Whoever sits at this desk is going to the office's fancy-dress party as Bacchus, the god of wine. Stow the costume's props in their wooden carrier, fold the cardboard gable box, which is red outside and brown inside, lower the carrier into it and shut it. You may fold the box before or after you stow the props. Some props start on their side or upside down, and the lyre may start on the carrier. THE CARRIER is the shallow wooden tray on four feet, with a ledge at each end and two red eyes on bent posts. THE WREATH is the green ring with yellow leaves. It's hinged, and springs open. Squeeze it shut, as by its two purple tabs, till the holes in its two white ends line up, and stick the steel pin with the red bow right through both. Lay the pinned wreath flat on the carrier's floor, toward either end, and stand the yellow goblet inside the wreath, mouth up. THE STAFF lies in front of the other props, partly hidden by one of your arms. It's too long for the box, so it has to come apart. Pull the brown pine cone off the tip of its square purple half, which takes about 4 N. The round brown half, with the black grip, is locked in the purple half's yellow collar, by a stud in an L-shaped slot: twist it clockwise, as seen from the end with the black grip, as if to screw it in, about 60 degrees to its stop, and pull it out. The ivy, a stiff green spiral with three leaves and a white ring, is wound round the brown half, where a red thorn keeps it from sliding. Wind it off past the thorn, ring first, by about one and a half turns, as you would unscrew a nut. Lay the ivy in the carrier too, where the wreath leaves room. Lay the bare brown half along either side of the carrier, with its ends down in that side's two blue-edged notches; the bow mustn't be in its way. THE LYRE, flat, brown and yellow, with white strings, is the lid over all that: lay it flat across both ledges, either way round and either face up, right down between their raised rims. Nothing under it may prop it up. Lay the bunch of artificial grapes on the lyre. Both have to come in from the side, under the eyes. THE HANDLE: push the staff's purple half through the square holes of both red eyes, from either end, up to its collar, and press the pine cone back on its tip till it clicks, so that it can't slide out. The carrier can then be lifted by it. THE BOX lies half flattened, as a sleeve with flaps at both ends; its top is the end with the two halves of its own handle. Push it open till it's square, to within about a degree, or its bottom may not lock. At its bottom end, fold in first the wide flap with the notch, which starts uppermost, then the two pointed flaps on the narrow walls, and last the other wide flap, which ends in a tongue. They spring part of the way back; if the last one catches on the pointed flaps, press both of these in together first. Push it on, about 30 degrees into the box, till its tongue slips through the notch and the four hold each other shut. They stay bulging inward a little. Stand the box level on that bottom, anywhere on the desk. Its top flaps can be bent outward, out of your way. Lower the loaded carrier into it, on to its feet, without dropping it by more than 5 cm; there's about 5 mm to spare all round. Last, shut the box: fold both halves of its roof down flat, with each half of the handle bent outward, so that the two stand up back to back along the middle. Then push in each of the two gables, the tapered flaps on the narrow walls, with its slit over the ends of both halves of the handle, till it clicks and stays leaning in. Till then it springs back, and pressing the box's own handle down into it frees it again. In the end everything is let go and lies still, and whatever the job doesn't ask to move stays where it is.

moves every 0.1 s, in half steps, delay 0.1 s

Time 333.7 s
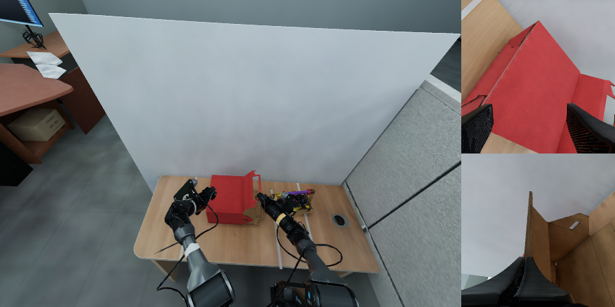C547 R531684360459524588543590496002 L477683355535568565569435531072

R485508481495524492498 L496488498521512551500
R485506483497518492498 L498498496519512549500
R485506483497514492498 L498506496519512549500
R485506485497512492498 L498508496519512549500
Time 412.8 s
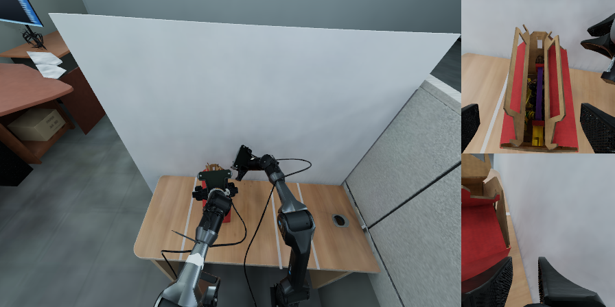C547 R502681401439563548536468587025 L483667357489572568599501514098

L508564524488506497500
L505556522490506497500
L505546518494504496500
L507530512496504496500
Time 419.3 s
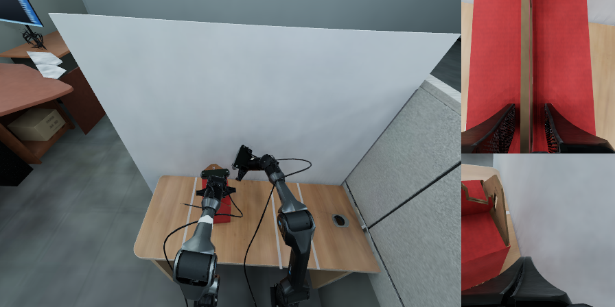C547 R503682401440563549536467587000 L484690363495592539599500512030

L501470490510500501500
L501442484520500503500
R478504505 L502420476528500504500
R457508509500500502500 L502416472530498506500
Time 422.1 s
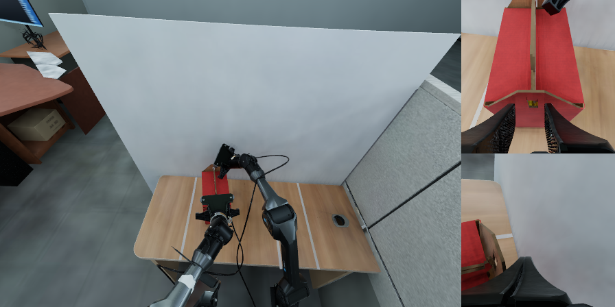C547 R482685406439563548536468588000 L485684344491570571599500512030

hold
hold
hold
R501500484496502504500 L501502514
R500498468495502508500 L502504528502500502500
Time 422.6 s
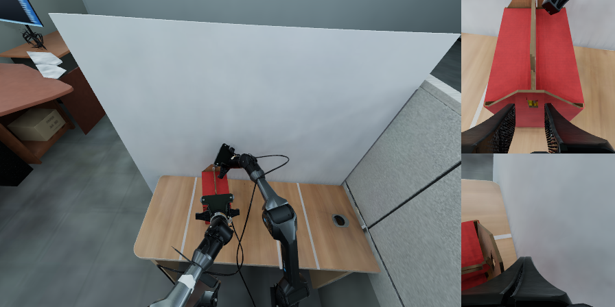C547 R482685406439563548536468588000 L486683344492570571599500512030

R500498470494502506500 L502504526
R498492472493504509500 L498504528
R498490476489508511500 L496502528
R497490480489508511500 L496502524
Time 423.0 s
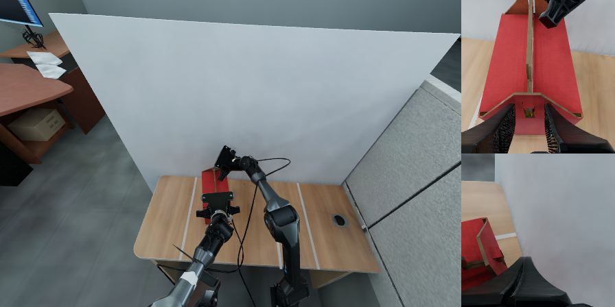C547 R483686403438562548540472587000 L485684348491568573599500512030

R497490480489508511500 L500500524
R497492480489508511500 L501500522
R497494480489508511500 L502502524
R497494478487510513500 L501500518
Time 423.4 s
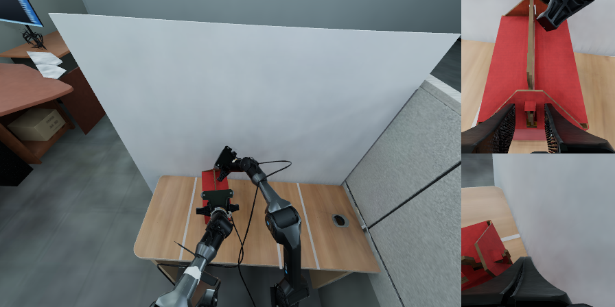C547 R483685401438562548546479587000 L485685351491569572599501512030

R498494476485512513500 L501498514
R498496474483512515500 L503498508
R496500474481512515500 L503498508
R495500478485508511500 L503498508
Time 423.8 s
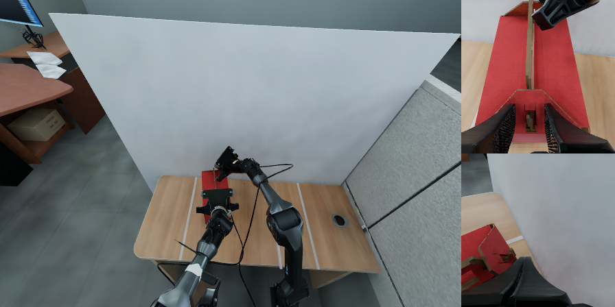C547 R483684400438561549553487584000 L485685352491569572599501511030

R495502480488502507500 L503498508
R495504480492498503500 L500496506
R495504480494498502500 L500498504
R495504482494498500500
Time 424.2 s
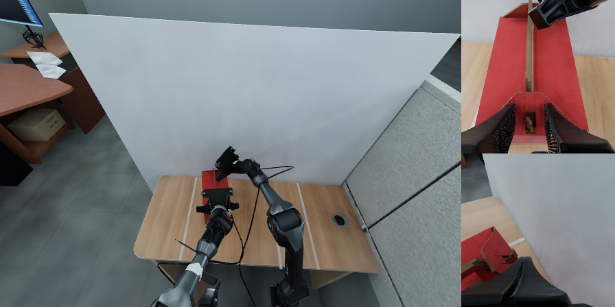C547 R483684399437560549556491582000 L485685352491569572599501511030

R493504482494496500500
R493506484494496500500
R495506486
R495504488
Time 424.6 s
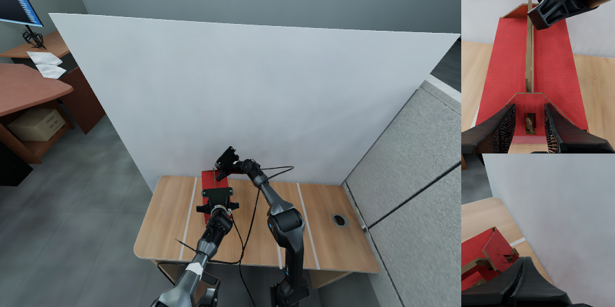C547 R483684399437560549556491582000 L485685352491569572599501511030

R495506490
R495506492
R496506494
R496506494
R496506494
R498506494
R498506494
R496506494
R498506496
R498506496
R498504496
R498504496
R498504496
R498504496
R498504496
R498504496
R498504496
R498504496
R498504498
R498504506508492493500 L503496478
R497502514517484485500 L503492458
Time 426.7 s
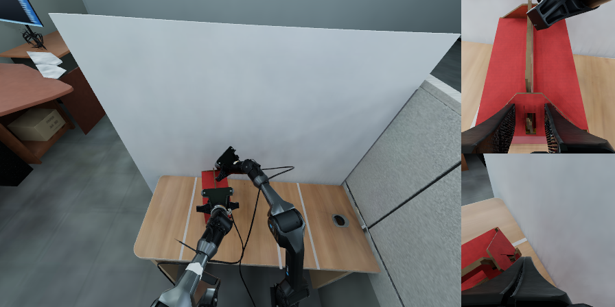C547 R483683398437560549556491583000 L485685352491569572599500511030

R495502522523478480500 L504478444
R500502534529480478500 L498464438
R517490547529484480500 L494450440
R530478554527490484500 L494438444
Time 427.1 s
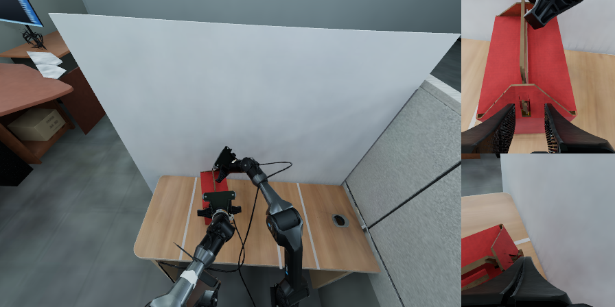C547 R481683398435562544540479589000 L487680345492569572599500510030

R551468549521498491500 L491456460
R567460546518506495500 L488476473
R573454543516510499500 L489492485
R561452544516512501500 L491496489
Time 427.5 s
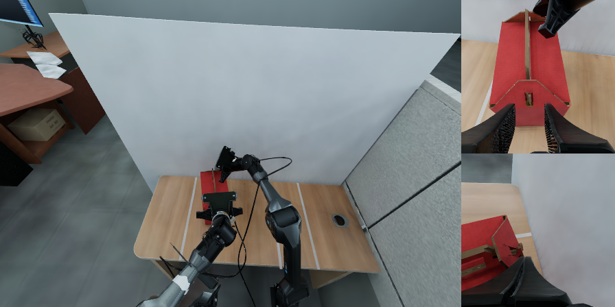C547 R484684397435566538532478592000 L488675341492569572599501511030

R557446544520514503500 L491496491
R555440542522514505500 L491494491
R555438544522516505500 L493496492
R555440542520516505500 L496498494
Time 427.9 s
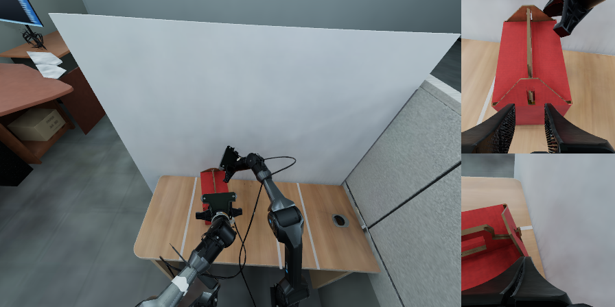C547 R488683397435567537530478593000 L487674340491569572599501512030

R553442543520516505500
R551444543520516505500
R551444543520516505500
R549446543520516505500
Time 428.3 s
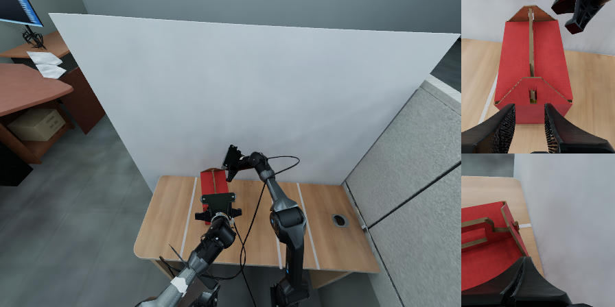C547 R490682397436567537530478593000 L487674340491569572599501512030

R543448543520516505500
R539450543520516505500
R535452544520516505500
R535450544522516505500
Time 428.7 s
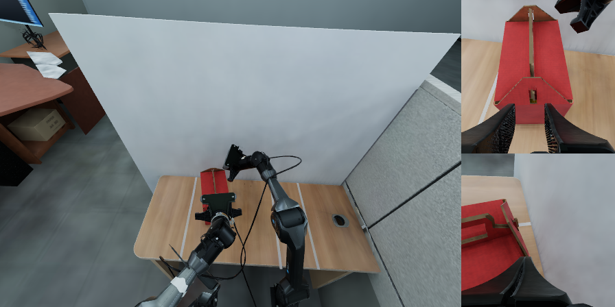C547 R491682396435567536530478593000 L487674340491569572599501512030

R535450546522518505500
R535450546522518505500
R531456542518516505500
R520468535514512505500
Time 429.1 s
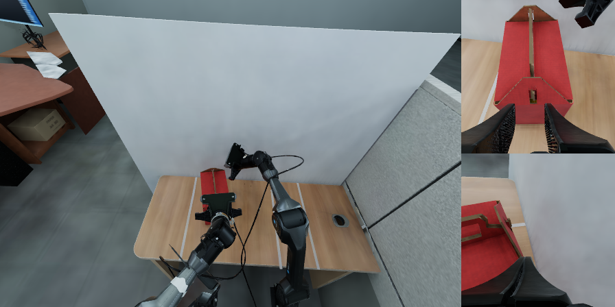C547 R495678399436565542534474590000 L487674340491569572599501512030

R510480523510508503500
R503488512506504502500
R500494504
R498496500
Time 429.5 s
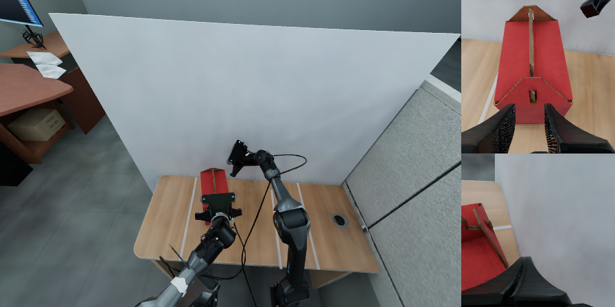C547 R496676402437562547537471588000 L487674340491569572599501512030

hold
hold
hold
hold
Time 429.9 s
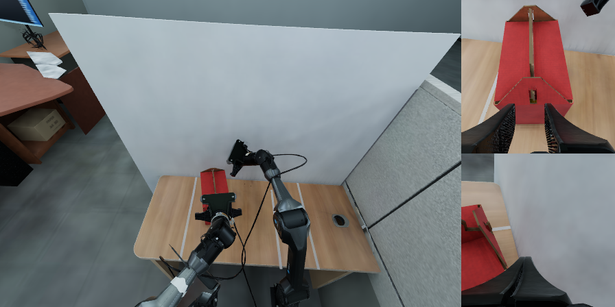C547 R496675402437562547537471588000 L487674340491569572599501512030

R521498489500500500540
R539494479500500500540
R548494475500500500529
R537500481498500500509
R529506482
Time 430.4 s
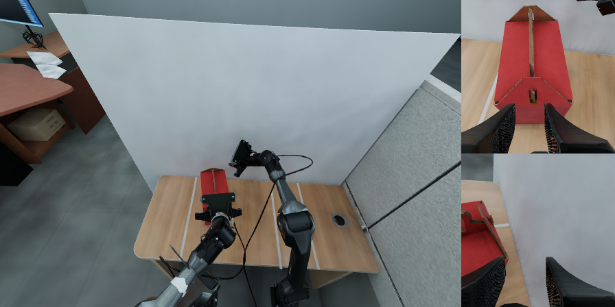C547 R502672400438560550538468587039 L487674340491569572599501512030

R525510482494498500500
R525510480494498500500
R521510481494498500500
R519510483
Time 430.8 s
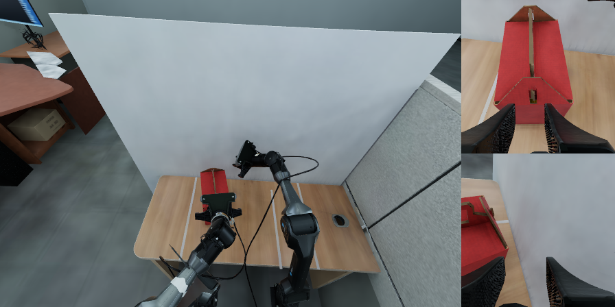C547 R506672398438560550538468587039 L487674340491569572599501512030

R517510483494496500500
R517510483494498500500
R517510483494498500500
R511510485
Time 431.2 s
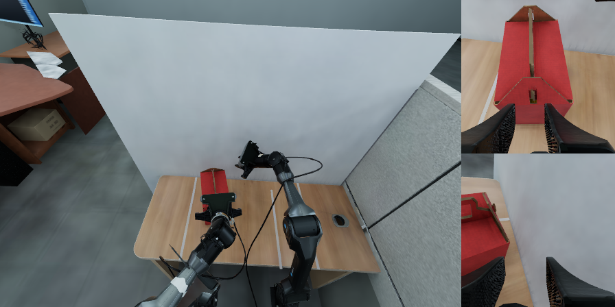C547 R509671397437560550538468587039 L487674340491569572599501512030

R507512489
R501512490494498500500
R501514490494498500500
R501514490494498500500
R499514492494498500500
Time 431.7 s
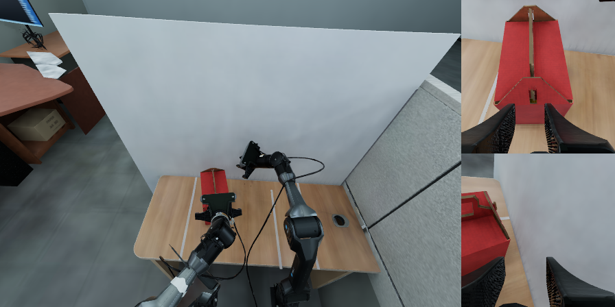C547 R509671396437560549538469587039 L487674340491569572599501512030

R500510494
R500506496
R500506498
R500504500
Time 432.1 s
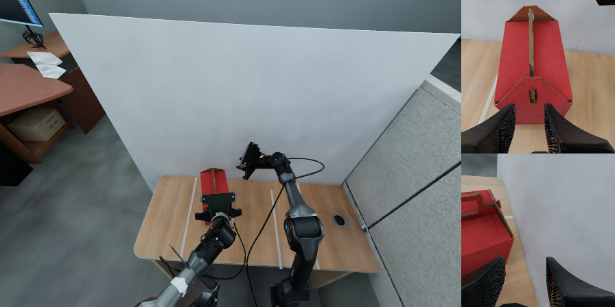C547 R509672395437561548538470588039 L487674340491569572599501512030

hold
hold
hold
hold
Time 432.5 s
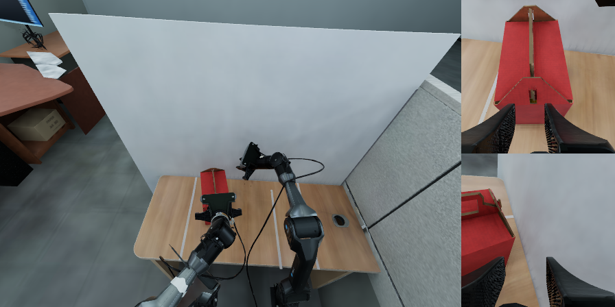C547 R509672395437561547538471588039 L487674340491569572599501512030

hold
hold
hold
hold
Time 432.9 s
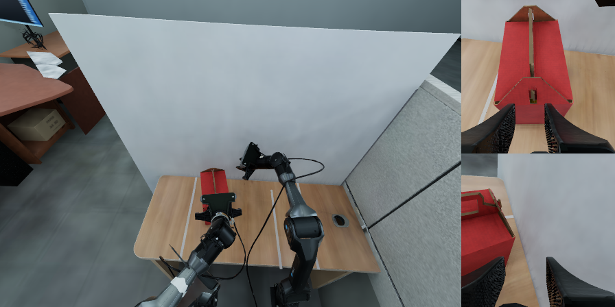C547 R509672395437561547538471588039 L487674340491569572599501512030

hold
hold
hold
hold
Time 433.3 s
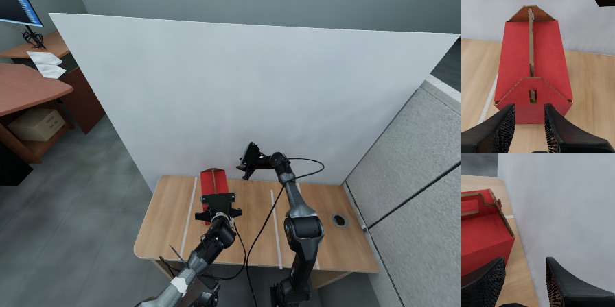C547 R509672395437561547538471588039 L487674340491569572599501512030

done
